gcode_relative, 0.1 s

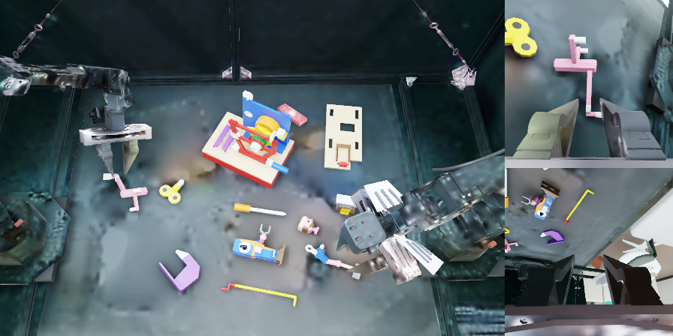R -108 -186 229, -22 58 -78, -93 -36 -1, 35. L 154 272 36, -66 8 -74, -38 83 42, 25. Camera -313 -21 961, 45 -1 -89, -1 -100 1

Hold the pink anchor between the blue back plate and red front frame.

T1 G91 G1 X0.0 Y0.0 Z0.0 A0.0 B0.0 C0.0 S35.6
T2 G91 G1 X-1.3 Y-0.2 Z-1.8 A0.0 B0.0 C0.0 S25.8
